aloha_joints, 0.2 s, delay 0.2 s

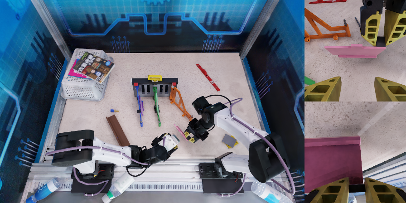R joints 25 74 43 -58 -24 75, 145 -161 86, -16 38 -91, -78 -62 -12, 15. L joints -85 90 34 23 -34 -11, 120 -70 110, 60 -65 -47, -77 -62 -14, 36. Camera -151 12 970, 49 1 -87, 0 -100 -1
[-1.487, 1.569, 0.585, 0.399, -0.592, -0.191, 0.39, 0.432, 1.289, 0.743, -1.005, -0.424, 1.307, 0.17]

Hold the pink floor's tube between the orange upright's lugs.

[-1.482, 1.558, 0.598, 0.423, -0.567, -0.182, 0.38, 0.434, 1.256, 0.745, -1.053, -0.450, 1.315, 0.00]
